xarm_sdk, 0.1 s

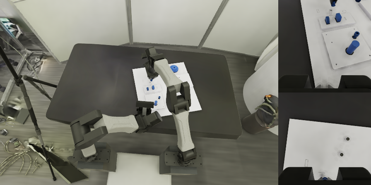R 481 -70 52, 34 12 -93, 32 -95 0, 9. L 229 -31 19, 74 -4 -67, -4 -100 1, 15. Camera -95 -15 934, 47 2 -88, 5 -100 0
right.set_servo_cartesian([481.4, -69.7, 51.8, -180.0, -21.3, 18.8])
right.set_gripper_position(106)
left.set_servo_cartesian([228.6, -31.3, 19.4, 179.2, -47.7, -1.8])
left.set_gripper_position(171)

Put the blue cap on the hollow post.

right.set_servo_cartesian([478.1, -61.1, 49.4, -179.9, -20.9, 20.3])
right.set_gripper_position(0)
left.set_servo_cartesian([224.5, -25.7, 6.5, 180.3, -45.2, -2.6])
left.set_gripper_position(167)
